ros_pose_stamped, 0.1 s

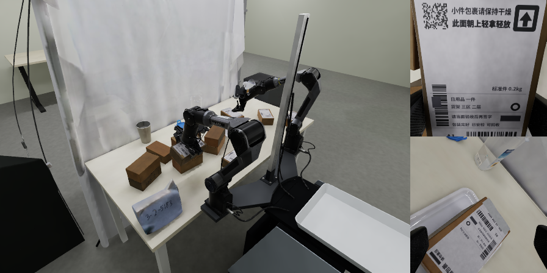R 378 -240 208, 74 9 -67, 54 -67 50, 99. L 220 279 212, 36 -5 -93, -93 -4 -36, 84. Camera -414 759 815, 60 -57 -56, -69 -73 0
right_pose: {position: {x: 0.3779, y: -0.2404, z: 0.2083}, orientation: {x: 0.829, y: 0.386, z: 0.386, w: 0.125}}
right_gripper: {position: 0.0987}
left_pose: {position: {x: 0.2197, y: 0.2790, z: 0.2116}, orientation: {x: -0.704, y: 0.685, z: -0.148, w: 0.111}}
left_gripper: {position: 0.0838}

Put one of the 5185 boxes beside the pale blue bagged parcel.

right_pose: {position: {x: 0.3790, y: -0.2530, z: 0.1844}, orientation: {x: 0.944, y: 0.194, z: 0.264, w: 0.041}}
right_gripper: {position: 0.0994}
left_pose: {position: {x: 0.1734, y: 0.3020, z: 0.1361}, orientation: {x: -0.705, y: 0.706, z: -0.044, w: 0.049}}
left_gripper: {position: 0.0684}
